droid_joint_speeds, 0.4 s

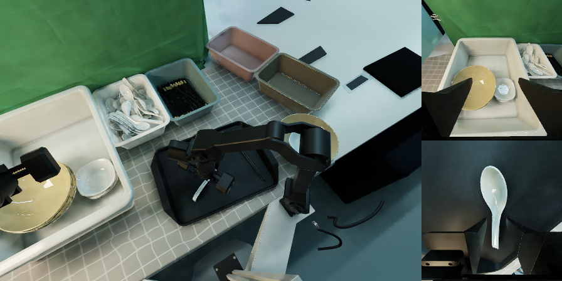R joints 45 101 65 -54 0 107, 212 -89 30, -1 0 -100, -88 -47 1, 36. L joints 1 71 82 -51 1 -1, 347 306 304, 76 -1 -65, 1 -100 2, 86. Camera -27 27 745, 44 -25 -86, -49 -87 0

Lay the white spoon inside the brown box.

[0.00, 0.04, -0.07, 0.11, 0.00, 0.02, 0.64, 0.00, 0.00, 0.00, 0.00, 0.00, 0.00, 0.00]
